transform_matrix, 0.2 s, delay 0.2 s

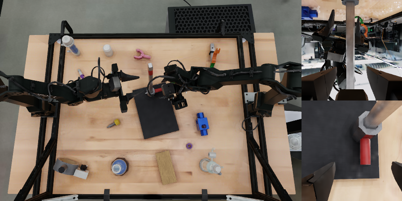R 80 -64 69, 7 52 -85, 93 27 24, 66. L 68 48 184, 25 -95 -19, 97 25 0, 49. Camera -160 -3 949, 21 1 -98, 0 -100 -1
right matrix: -0.350 0.934 0.067 0.080 0.812 0.267 0.519 -0.064 0.467 0.237 -0.852 0.069; gripper: 0.066
left matrix: -0.046 0.968 0.247 0.068 0.181 0.251 -0.951 0.048 -0.982 0.001 -0.186 0.184; gripper: 0.049

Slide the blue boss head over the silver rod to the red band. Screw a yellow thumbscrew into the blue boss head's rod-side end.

right matrix: -0.409 0.912 -0.028 0.068 0.811 0.377 0.447 -0.084 0.418 0.160 -0.894 0.071
left matrix: -0.038 0.963 0.266 0.077 0.235 0.268 -0.934 0.068 -0.971 0.027 -0.237 0.172; gripper: 0.050
